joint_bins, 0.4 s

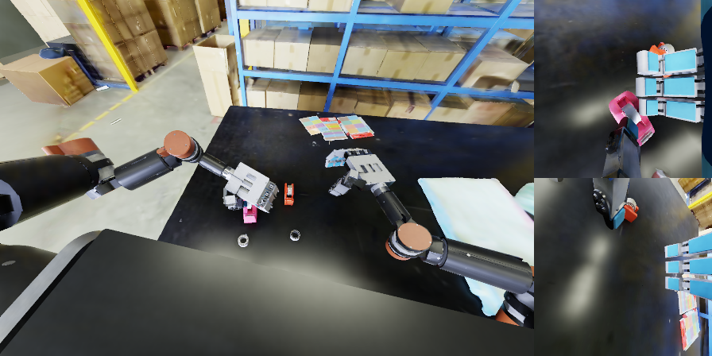R joints 147 -71 -4 88 -44 -54 -67, 573 -152 121, 5 18 -98, -98 19 -1, 99, tips -100 -46 146, -136 -163 144, -108 -182 141, -80 -198 138. L joints -142 -70 -32 86 71 58 82, 452 151 51, 35 18 -92, 29 -96 -7, 7, tips -98 72 131, -86 94 120, -54 98 107, -28 110 96. Torso joints 469. Base. Head 12 52. Camera 129 13 650, 61 14 -78, 21 -98 -1

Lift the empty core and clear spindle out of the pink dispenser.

128 128 128 128 128 128 128 182 128 128 128 128 128 128 128 128 128 128 128 128 118 131 126 137 121 136 121 10 128 128 128 128 128 128 128 128 128 128 128 128 128 128 128 128 128 128
